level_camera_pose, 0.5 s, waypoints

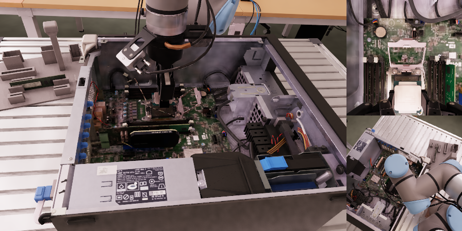R 4 405 456, 1 100 0, 12 0 -99, 45. Camera 474, 5 72 70, 100 -7 0
R501601364501600500512500401045

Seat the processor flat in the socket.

R501604364501600500512500401030
